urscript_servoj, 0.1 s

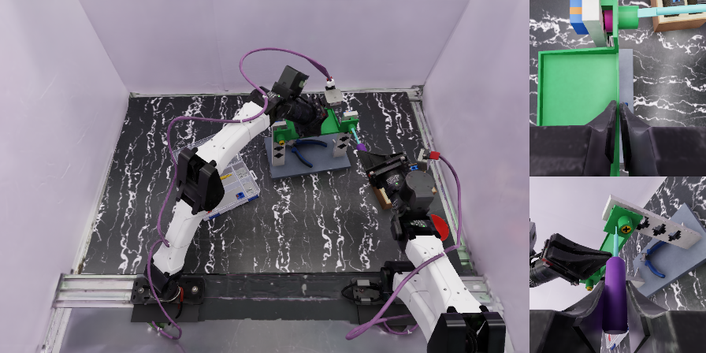R joints 1 44 18 20 -10 64, 308 -234 215, 97 20 -9, 1 -44 -90, 22. L joints -39 135 138 -47 30 29, 413 -123 192, 15 -78 -61, -99 -17 -3, 3. Camera -186 13 939, 51 2 -86, 1 -100 -2
servoj([0.0203, 0.7610, 0.3166, 0.3562, -0.1830, 1.1230]) # right
rq_move(191) # right
servoj([-0.6879, 2.3592, 2.4022, -0.8270, 0.5226, 0.5053]) # left
rq_move(246) # left

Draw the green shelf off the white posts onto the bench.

servoj([0.0208, 0.7642, 0.3037, 0.3403, -0.1740, 1.1232]) # right
rq_move(255) # right
servoj([-0.6886, 2.3547, 2.3998, -0.8217, 0.5191, 0.5070]) # left
rq_move(255) # left
